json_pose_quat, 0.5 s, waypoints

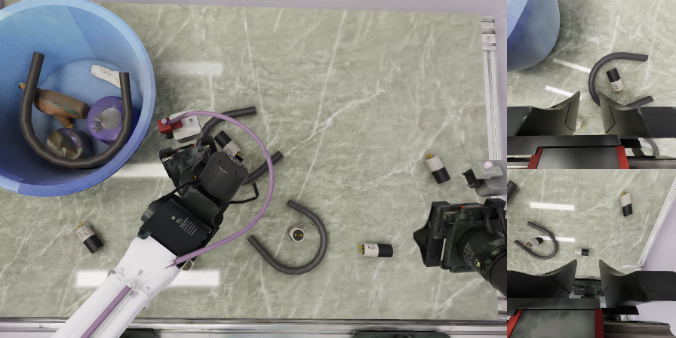R 257 -286 177, 41 3 -91, 8 -100 0, 47. L 379 123 75, 65 23 -73, 32 -95 -1, 42. Camera 307 29 701, 10 -3 -99, 2 -100 3
{"right": {"position": [0.257, -0.286, 0.177], "rotation": [0.007, -0.977, -0.040, -0.209], "gripper": 0.047}, "left": {"position": [0.379, 0.123, 0.075], "rotation": [0.064, -0.917, -0.150, -0.365], "gripper": 0.042}}

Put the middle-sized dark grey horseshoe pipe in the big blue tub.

{"right": {"position": [0.258, -0.286, 0.178], "gripper": 0.048}, "left": {"position": [0.396, 0.124, 0.029], "rotation": [0.073, -0.915, -0.161, -0.363]}}
